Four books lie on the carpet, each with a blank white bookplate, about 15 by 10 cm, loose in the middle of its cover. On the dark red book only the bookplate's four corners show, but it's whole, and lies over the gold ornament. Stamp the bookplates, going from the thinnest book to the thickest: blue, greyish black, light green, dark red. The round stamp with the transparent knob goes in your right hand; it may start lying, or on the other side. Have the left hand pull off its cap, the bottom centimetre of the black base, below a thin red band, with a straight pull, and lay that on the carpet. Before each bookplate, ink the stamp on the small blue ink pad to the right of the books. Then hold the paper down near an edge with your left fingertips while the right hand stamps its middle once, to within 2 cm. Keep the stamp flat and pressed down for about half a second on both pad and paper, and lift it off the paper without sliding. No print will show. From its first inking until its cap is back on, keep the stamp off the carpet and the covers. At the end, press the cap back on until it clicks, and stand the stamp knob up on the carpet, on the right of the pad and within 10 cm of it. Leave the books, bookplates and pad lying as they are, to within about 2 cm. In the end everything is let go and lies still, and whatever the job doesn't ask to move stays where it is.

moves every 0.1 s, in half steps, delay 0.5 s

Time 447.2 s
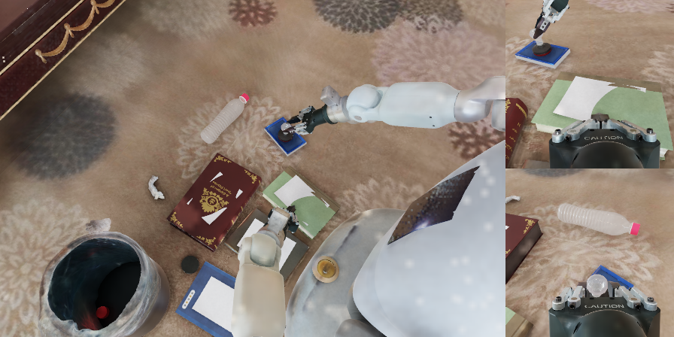C564 R524759412433571520529500596033e635653353 L528771346540566564585500447000e494670222

R504494428500482503490 L497510492
R505496427498482501490 L497510492
R507494428500484500490 L495510491
R505494429500484503490 L495510491
R505494427500482503490 L497510492
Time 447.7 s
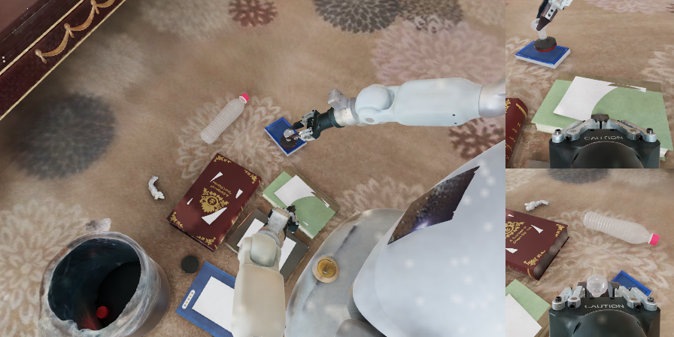C564 R525752397430570512517500599033e644647353 L528771346540566564585500447000e494670222

R508496430500482500490 L497510492
R504494428498482501490e515494490 L495510491
R504494428500482503490e514498489 L495510491
R505494429500484503490 L497510492
R504496428498484501490 L497510492
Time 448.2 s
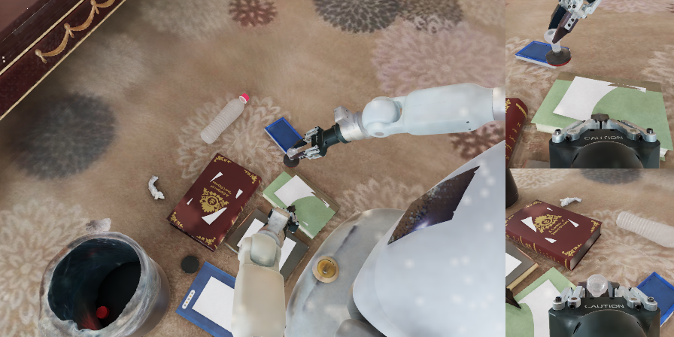C564 R527753379428570501502500600033e648644352 L528771346540566564585500447000e494670222

R505498427498482501490 L497510492
R506508437500484503490 L495510491
R508516450498488501490 L495510491
R508518463498492501490 L497510492
R511518481 L497510492
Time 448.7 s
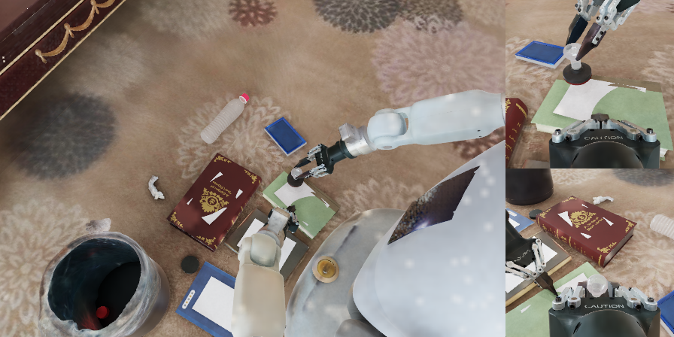C564 R528753361429570491488501599033e651643351 L528770346540566564585500447000e494670222

R512520496 L495510491
R514520502 L495510491
R510516500 L497510492
R506508501 L497510492
R506506501 L497510492
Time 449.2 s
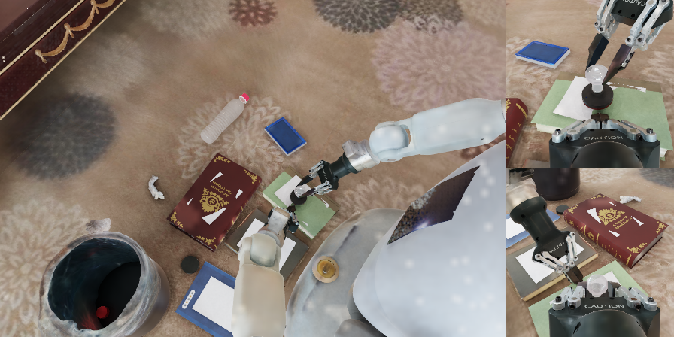C564 R530756350429569484478501598033e651644350 L528770346540566564585500447000e494670222

R511508501 L495510491
R514508502 L495510491
R515510503 L497510492
R517512502 L497510492
R517512502 L495510491
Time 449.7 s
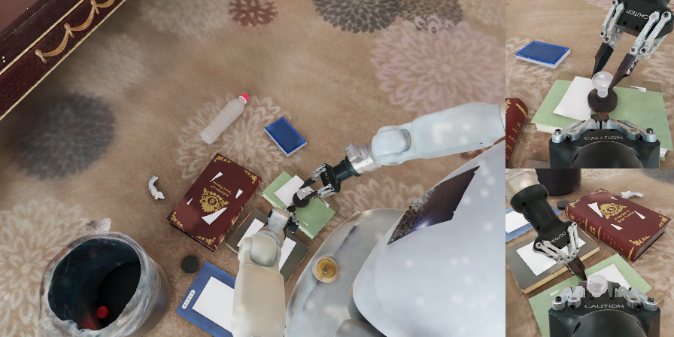C564 R532759350429568484478501598033e651645349 L528771346540566564585500447000e494670222

R515510503 L495510491
R514510502 L497510492
R514510502 L497510492
R514510502 L497510492
R514510502 L495510491
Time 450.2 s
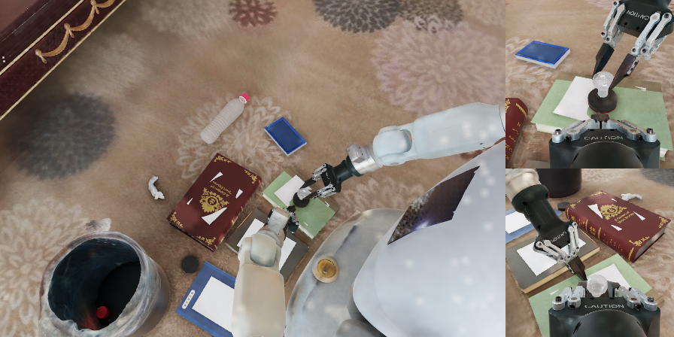C564 R532760350428567483478500598033e651645348 L528771346540566564585500447000e494670222

R514510502 L495510491
R514510502 L497510492
R506504501 L497510492
R499500498 L495510491
R491480505 L497508492
R486462511 L498506494
R482454532500504500490 L501488502
R482456548501508502490 L502470509
R485470555501510502490 L483448508498498501500
R485480558501512502490 L462436507501494502500
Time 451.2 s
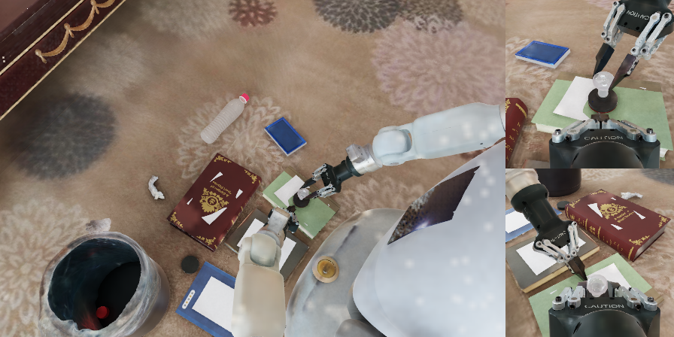C564 R533759350429569484478501598033e651644349 L528771346540566564585500447000e494670222

R487488538500508503490 L465454507
R485490542502508503490 L460470504500490500500
R483490552501512502490 L443476502497484500500
R480488565501514502490 L426484500498480501500
R481490566502514503490 L428492499498480501500
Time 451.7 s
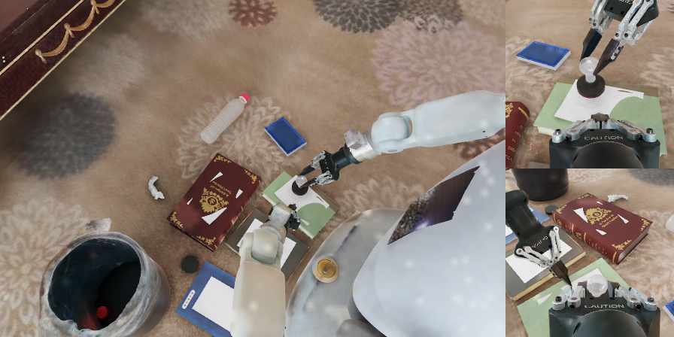C564 R531753360430570488485502599033e652642352 L525764346538568563586499449000e492669220

R484492564501514502490 L429496498497478502500
R483492562500514503490 L426496500497478502500
R480488565501514504490 L430494499497480500500
R481490563501514502490 L428496499497478500500
R483492565501514502490 L423498497497478502500
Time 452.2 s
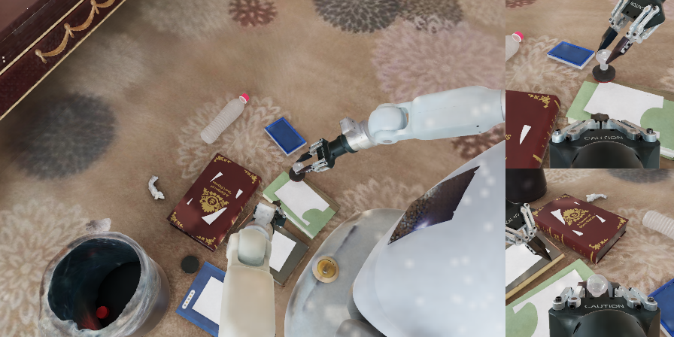C564 R529753373429570496495501600033e650643352 L512760346529569566592499460000e489667215

R481490566502514503490e483518495 L428498496497478502500
R483492565501514502490 L425498496497478502500
R483490562501514502490 L425498496496478501500
R481488566501514502490 L425498496497478500500
R483490565501514502490 L425496499498480501500
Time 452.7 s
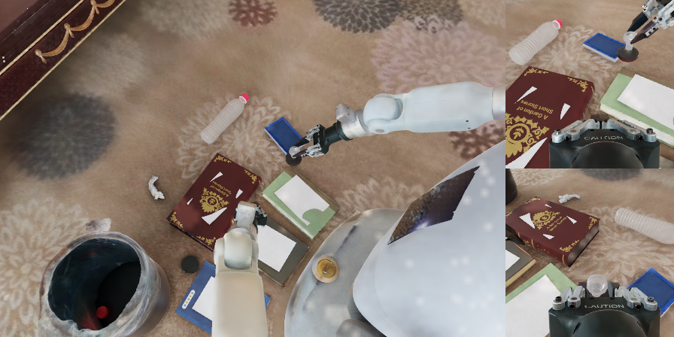C564 R527753387429570505507501600033e647646352 L495759346516572568598499479000e489667212

R481494563501514504490 L426498497497480502500
R483500562501514504490 L428498499496478501500
R487516554501512502490 L426494503497478500500
R487526548501510502490 L428494503498480501500
R491518527501506502490 L453496502500486503500
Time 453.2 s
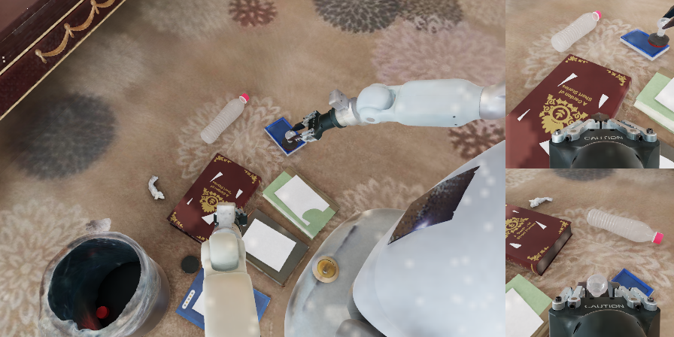C564 R525753402431571514519500598033e642650352 L477760344502574567600499497000e490667212

R494518512 L463504502498490501500
R493520508 L464510500499490498500
R494522505 L459510500498488501500
R495512507 L468504502500490503500
R494504505 L487508503
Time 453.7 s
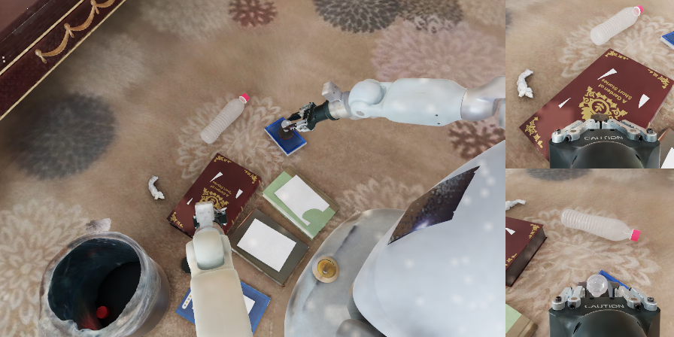C564 R524759413433571520529500596033e635654352 L461760343490576564599500514000e490667214

R495500504 L493512498
R496500501 L495514497
R497502500 L499512498
R499504498 L502512499
R499504498 L500508500e490494503
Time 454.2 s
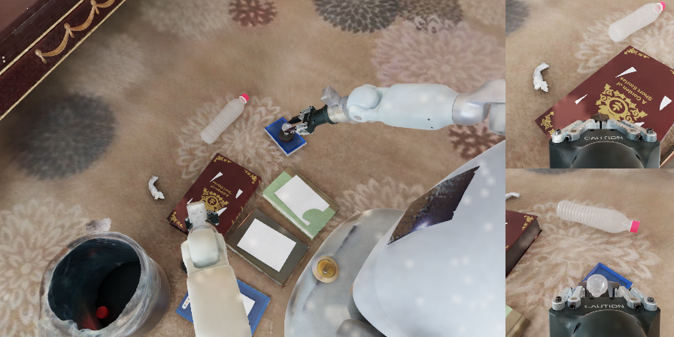C564 R525764414433571520529500596033e632656352 L455763342486577562598501521000e491668216

R500506497 L502508499e488494502
R502508496 L502510493
R502508496 L498510491
R502508496 L498508491
R502506496 L498508491
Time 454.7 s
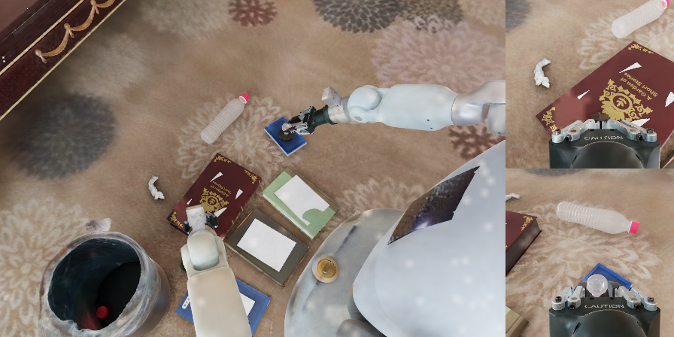C564 R525764415432570521529500596033e631656352 L454766342485576563597500522000e491668217

R502506496 L498508491
R502506496 L498508491
R502506496 L498508491
R502506496 L498508491
R502506496 L498508491
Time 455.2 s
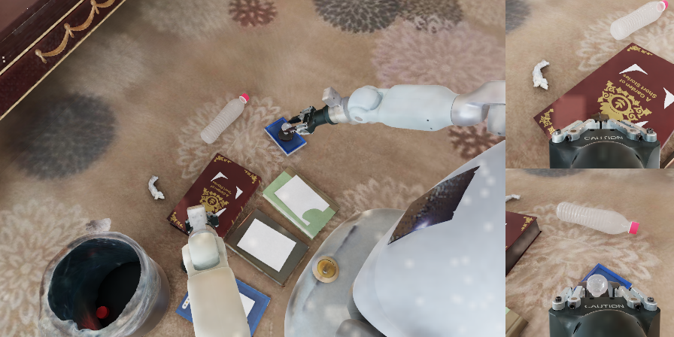C564 R524764415431570521529500596033e632656352 L455766342485576563598501522000e490668217

R494496499 L498508491
R487486500 L498508491
R481448495 L498508491
R476412489 L498508491
R458404480502496506490 L498508491
R449420464501492504490 L498508491
R444452450500488503490 L498508491
R443468451502486503490 L498508491
R440482448502486503490 L498508491
R436484446500486503490 L498508491
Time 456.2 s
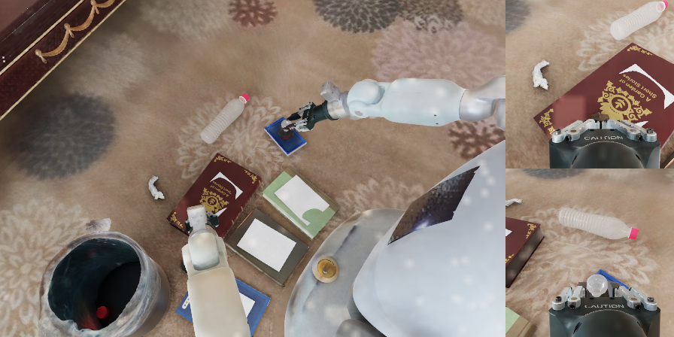C564 R522753413433571521529499596033e635654353 L455766342485576563598501522000e490668217

R438486447500488503490 L498508491
R437486450501488504490e472520494 L498508491
R438488445501486504490 L498508491
R439488446500486503490 L498508491
R439488449500486503490 L498508491
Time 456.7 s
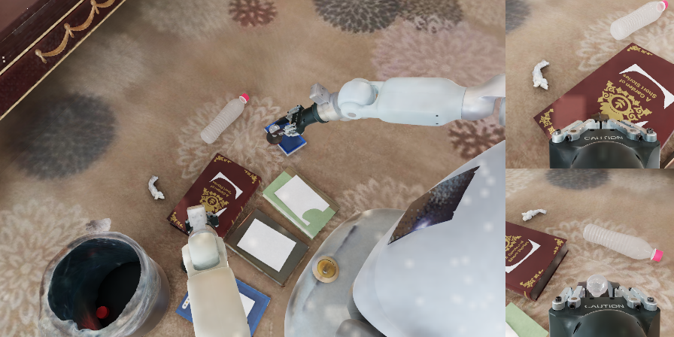C564 R510749400431572513518500598033e634654353 L455766342485576563598501522000e490668217

R436486449500486503490 L498508491
R440488448500488503490 L498508491
R440488448500488503490 L498508491
R440490448500486503490 L498508491
R440488451500486503490 L498508491
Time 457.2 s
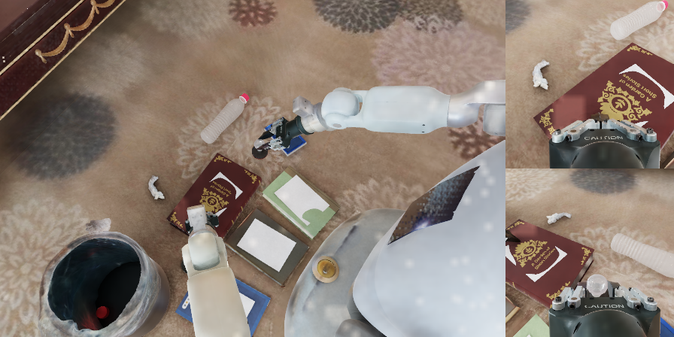C564 R497748386430571505507500600033e628658352 L455766342485576563598501522000e490668217

R443490451500488503490 L498508491
R442490449500488503490 L498508491
R442490447500486503490 L498508491
R442490449500486503490 L498508491
R443492451501488502490 L498508491
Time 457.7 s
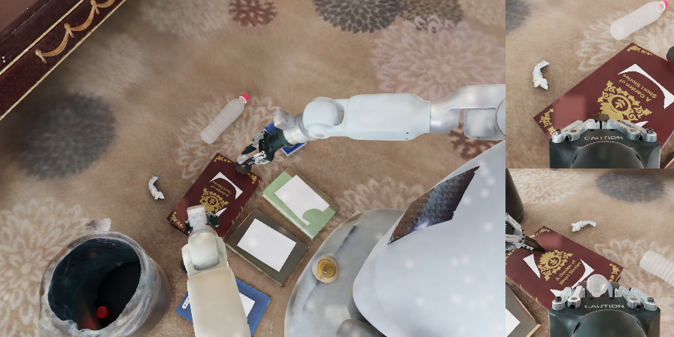C564 R484748373430571497496500600033e619661352 L455766342485576563598501522000e490668217

R444492452501488502490 L498508491
R461490470500492503490 L498508491
R470502478500494503490 L500508490
R473512478500494503490 L498508491
R469512471500492503490 L498508491
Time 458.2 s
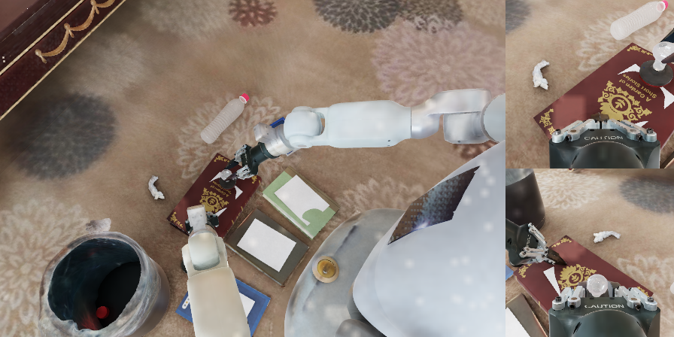C564 R472748360431571489485500599033e609664352 L455766342485576563598501522000e490668217

R476504486 L498508491
R489506499 L498508491
R496508501 L498508491
R498510501 L500508490
R497506500 L500508490
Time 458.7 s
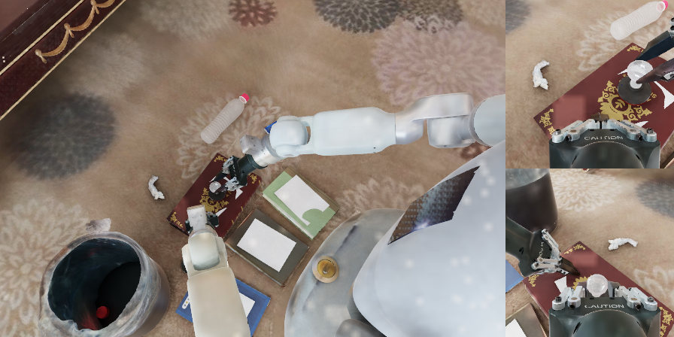C564 R465751352431571484478500598033e601665351 L455766342485576563598501522000e490668217

R497508500 L498508491
R496504498 L498508491
R502508499 L500508490
R507510499 L500508490
R507510499 L498508491
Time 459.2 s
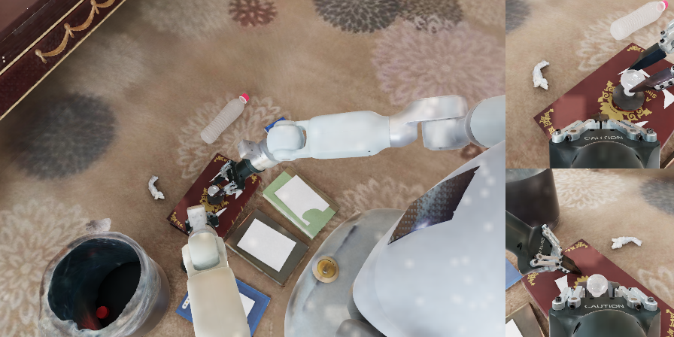C564 R464755352431571484478500598033e599666350 L455766342485576563598501522000e490668217

R507510499 L498508491
R507508499 L499508493
R507508499 L499508493
R507508499 L498508491
R507508499 L498508491
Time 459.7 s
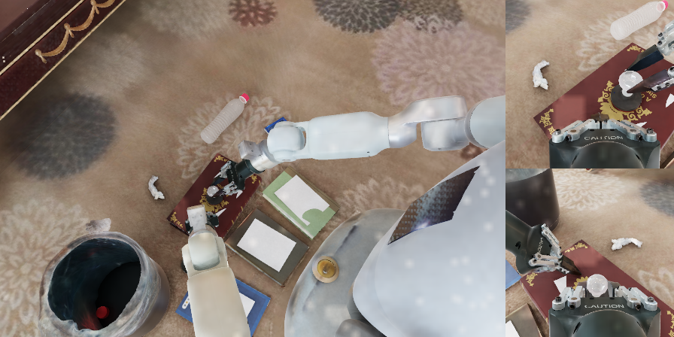C564 R464755352430570484478500597033e599666350 L455766342485576563598501522000e490668217

R507508499 L499508493
R506508498 L499508493
R499498498 L499508493
R492486496 L498508491
R495456494494502499490 L499508493
R498430494490504503490 L499508493
R493438501492504506490 L499508493
R500460497482508507490 L499504493
R514472492469514507490 L499500496
R522478498465516507490 L497488502
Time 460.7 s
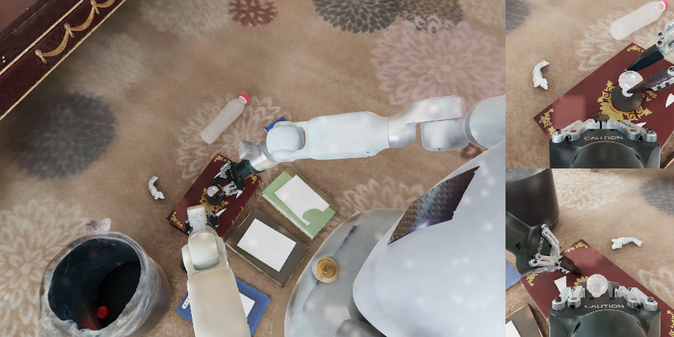C564 R464753350432571483478502598033e600666350 L455766342485576563598501522000e490668217

R520480499466516509490 L496474508
R519480498468518508490 L494460499500496500540
R522482498467518506490 L493448491503494500540e488490466
R517480496465518507490 L496462473503490500540e495492455
R517480499466518509490 L498476463501488502540
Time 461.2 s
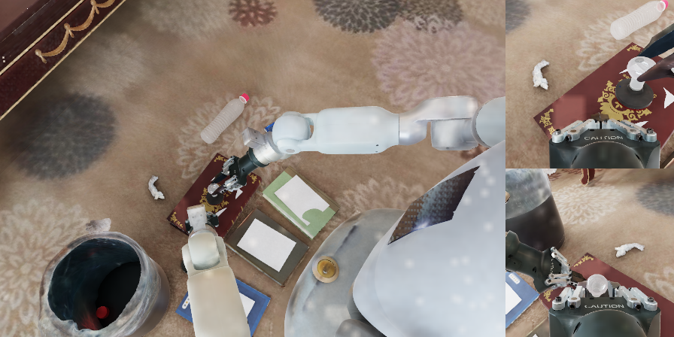C564 R466744349427564476487521597033e605666348 L455766342486577562598501522000e490667216

R519482495466518509490 L506490459503486500540
R520482497466516509490 L499490460503486500531
R519482498465516507490e523502484 L498494456503486500515
R518482501465518507490 L496494457503486500505
R519482498467518506490 L498496458503484500500e508494463
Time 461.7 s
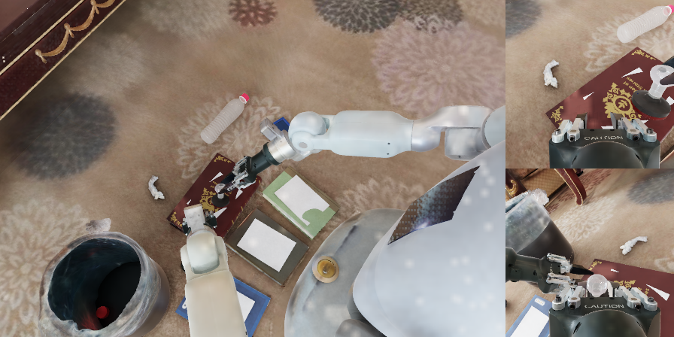C564 R472740347419551470499550587033e613668343 L454760336481578560596501529051e490666210

R520484497467518506490 L496494460503484500500e507492464
R517480496466518509490 L498494458501486502500
R519482498466518509490 L501498456501486502500
R520484499465518507490e521500481 L496494457503486500500
R520484497465518507490e523498484 L496496457503486500500
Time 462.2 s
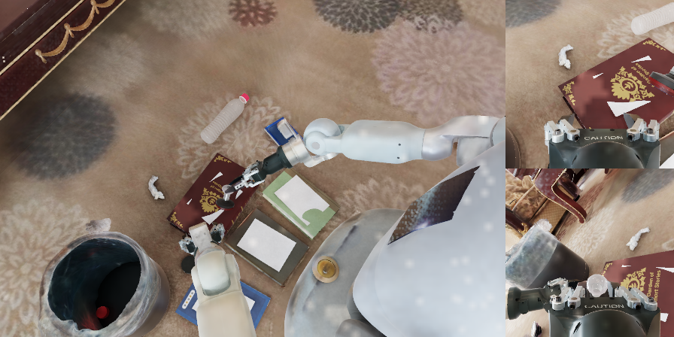C564 R477737346412537469508574566033e618669336 L454760324473577558591500542081e495667199

R522486495467516506490 L493494457501484502500
R523484497467516506490 L496496457501484502500
R517482499468516508490 L496494460503486500500e510490471
R516484500472516507490 L497496464503488500500e506490475
R511486501479512506490e516494498 L496494475501490502500
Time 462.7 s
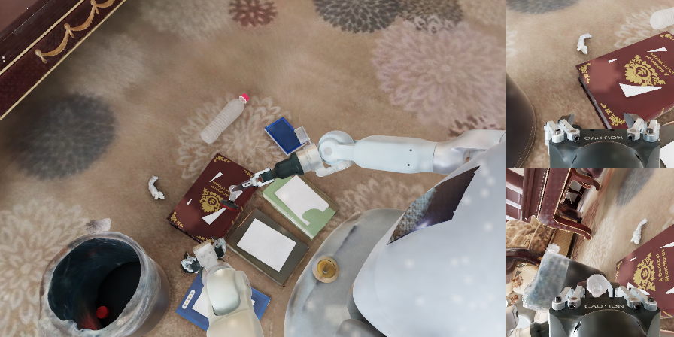C564 R482734344406522474511592538033e623671329 L454761311466577554585501553081e499666191

R508488501485508504490e517492509 L501496482502492499500
R507490502487506503490 L494492487503494500500
R505488503490506503490 L492492486501494502500
R506490501490506503490 L493494488501494502500
R502488503491506505490e509494511 L495492491
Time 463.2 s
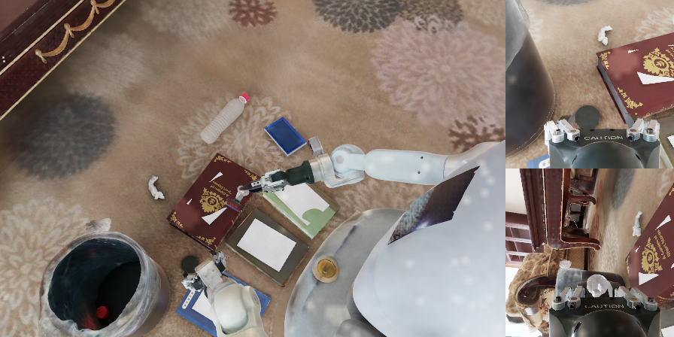C564 R487731342402511482509599510033e627671322 L455762301460577549578501562081e503664185

R501488502491506505490e511492517 L494494489501496502500
R504492502492504503490 L493494488501494502500
R499490506 L493492495
R499494506 L496492501
R498494504 L492490503
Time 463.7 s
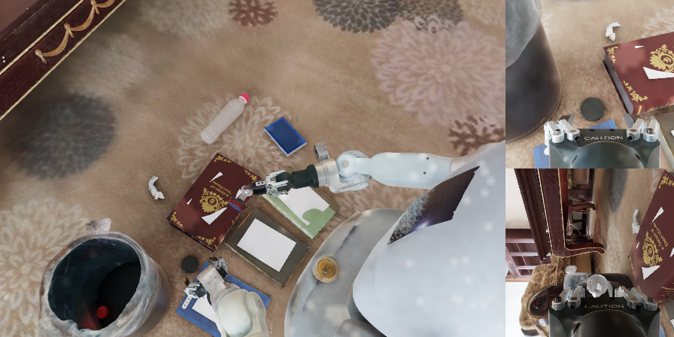C564 R489730342401508486508600499033e630670322 L455763297458577548576501565081e505664182

R498492504 L492492503
R498492504e505496509 L492492503
R497492505 L492492503
R498494504 L495494504
R497494505 L497496502
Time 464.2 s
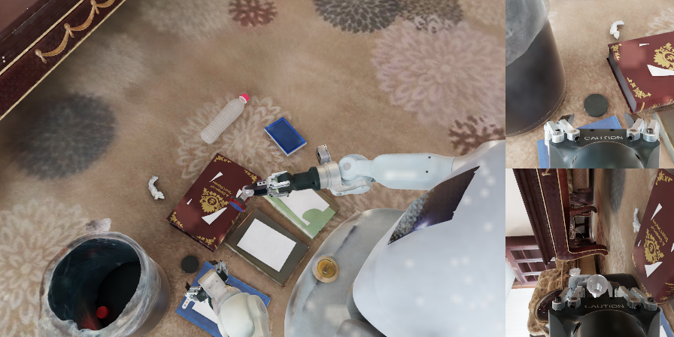C564 R490730341401506487507600496033e631669324 L455763295457577546574501567081e506664181

R498496504
R498498504
hold
hold
hold
hold
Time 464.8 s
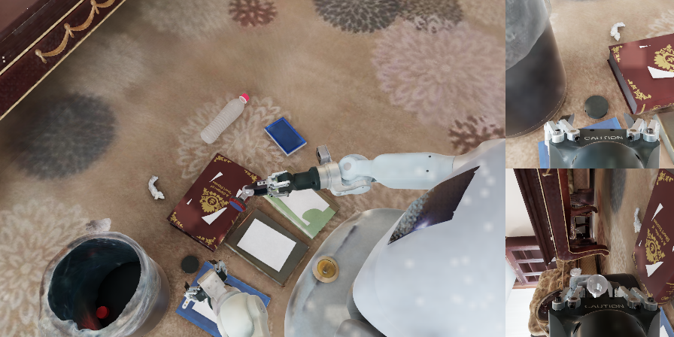C564 R490729341401506487506600495033e631669324 L454762295457577547574501567081e506663181

L495510504500500500486
L491520507500500500486
L485540517500500500490
L485550522
L490538513
L491532507
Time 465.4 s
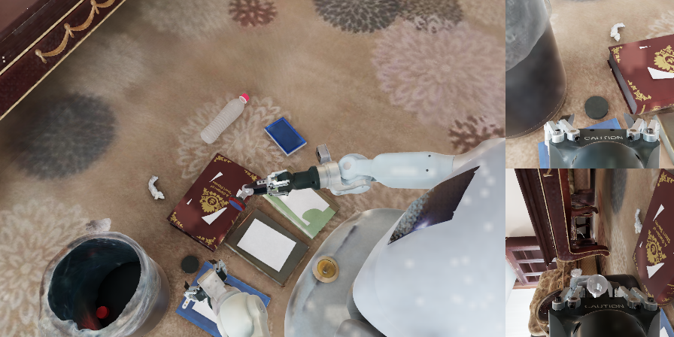C564 R490729342401506487506600496033e631669325 L453762295456577547574501568078e506664182

L493532513
L494530515
L495526509
L498520507
L501516507
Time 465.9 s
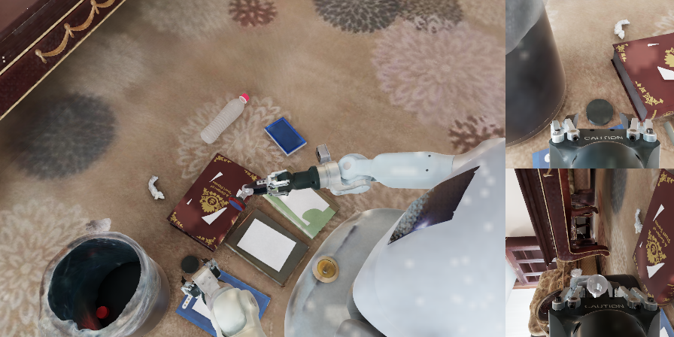C564 R490729342401506487506600496033e631669325 L449770299456576547573501568068e505667189

L502514509
L500516510
L499516508
L499514508
L502510506
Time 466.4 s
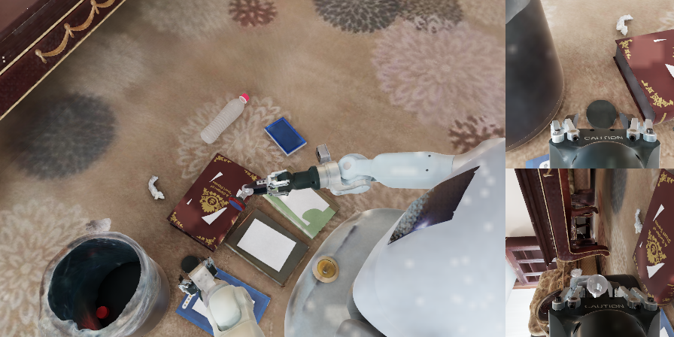C564 R490729342401506487506600496033e631669325 L446775301456577547573501568068e504669193

L505506503
L508506504500500500474
L508504504502500499474
L508504504500502497482
L504504499499502498492
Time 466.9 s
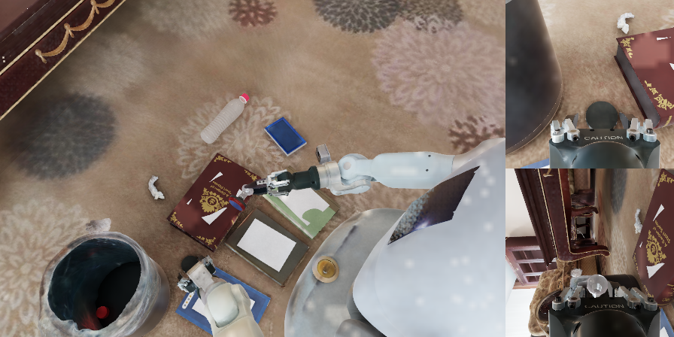C564 R490729342401506487506600496033e631669325 L445777302456577547573501568068e504669196

L503502498500500500492
L503502498500500500492
hold
hold
hold
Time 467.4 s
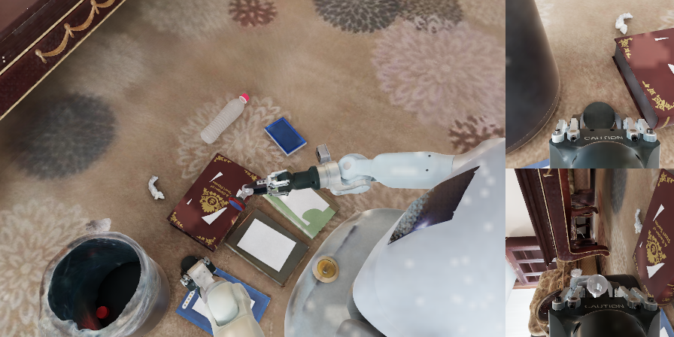C564 R490729342401506487506600496033e631669325 L446777303456577547574500568052e504670197

hold
L502488499
L500474500
L498436504
L496406508504498499490
L508396517517496489490
L523402523525496480490
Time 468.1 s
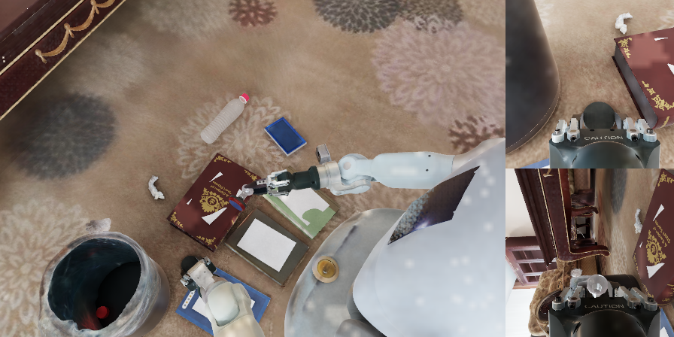C564 R490729342401506487506600496033e631669325 L446777303457577547574500567052e504669195

L529430518528496478490
L529452520530494476490
L530468515528494475490
L527466514528494475490
L524466511528492475490
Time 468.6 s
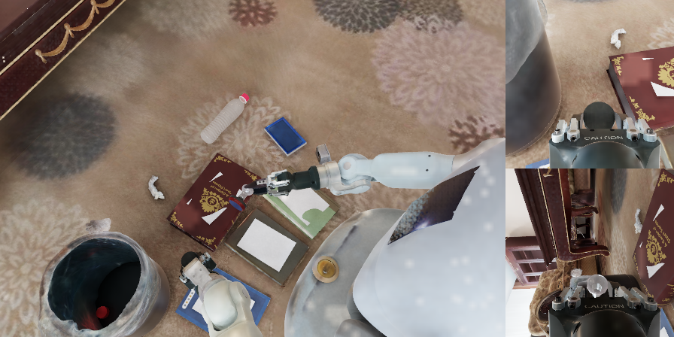C564 R490729342401506487506600496033e631669325 L450760303463577552572489569051e503666187

L527466512528492475490e529498482
L527468512528494475490e529500485
L527468514528494475490
L527472514527492473490
L528472513527492473490
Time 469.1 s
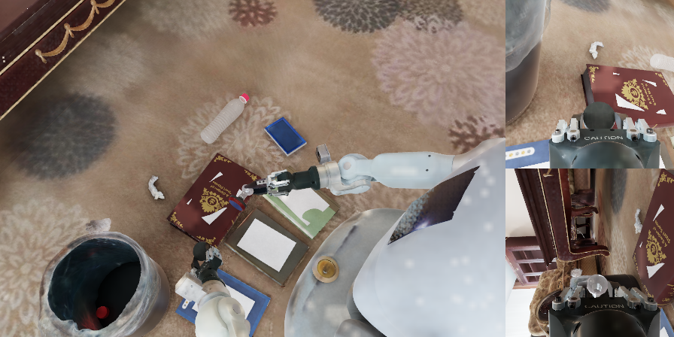C564 R490729342401506487506600496033e631669325 L460751308478569569562455564051e507663179

L528472513528492475490
L527472512528492475490
L527474512526494474490
L527474512526494474490
L526472513527492473490
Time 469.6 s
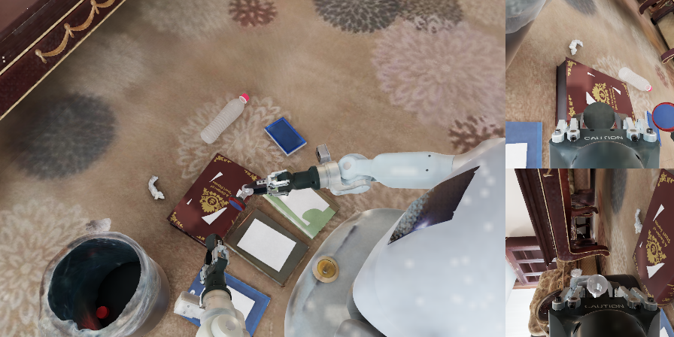C564 R490729342401506487506600496033e631669325 L469744312490553584544427552051e513662176

L529476510527492473490
L529476510527494473490
L529476510527494473490
L526478510524494476490
L527480512523494477490
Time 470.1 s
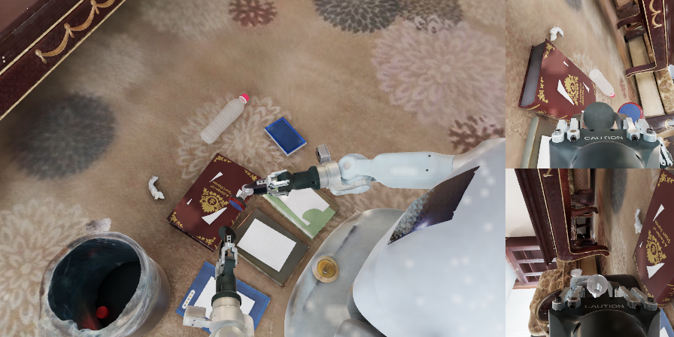C564 R490729342401506487506600496033e631669325 L479736315496532595522408532051e518664176

L519486508515494483490
L512494506510496490490
L502496503505498496490
L497500502
L494496502
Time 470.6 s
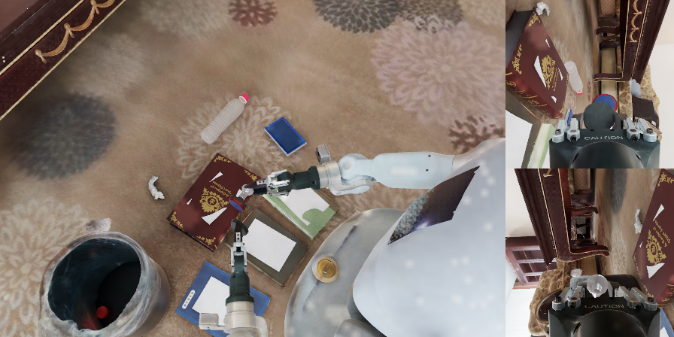C564 R490729342401506487506600496033e631669325 L487729318497510599498400510051e524667179

L494496502
L494496502
L494496502
L494496502
L494498502
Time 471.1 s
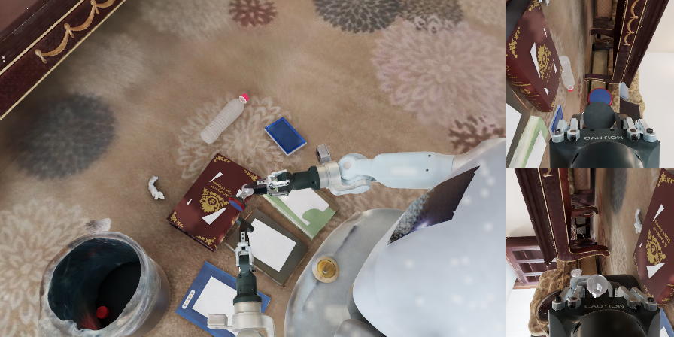C564 R490729342401506487506600496033e631669325 L489729319496506600493400506051e526668180

L496498501
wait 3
L493500508
L487502516
L472502530
L467504536498502501490
L474502528e468506521
L487502526e473502514
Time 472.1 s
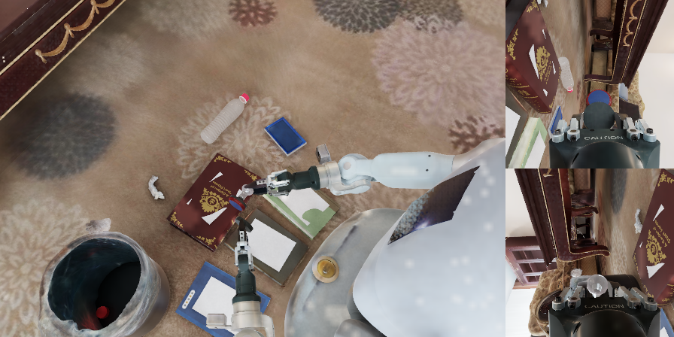C564 R490729342401506487506600496033e631669325 L488729319496506600493400506051e525668182

L496508524
L495504522
L502504519
L510504513
L511504507e490498497
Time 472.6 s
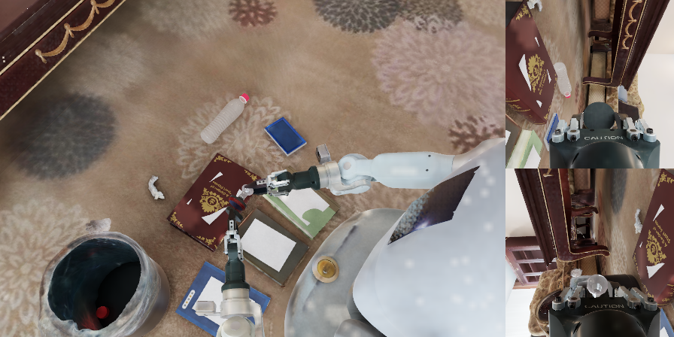C564 R490729342401506487506600496033e631669325 L482728327496506600494400506051e521670187

L509502508e488496497
L509502508
L511502507
L511502507
L512502508
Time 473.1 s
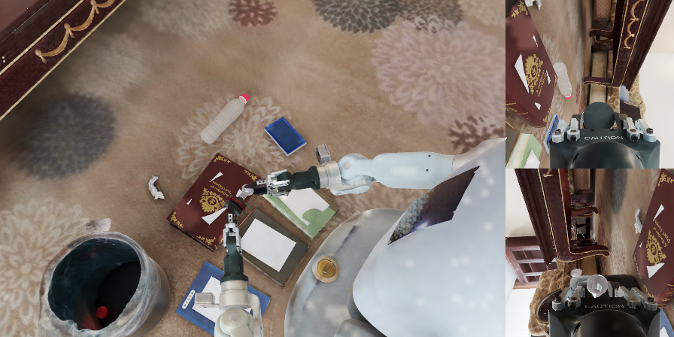C564 R490729342401506487506600496033e631669325 L482729331496506600494400506051e519671190

L509500508
L509500505
L508500504
L508500504
L508500504
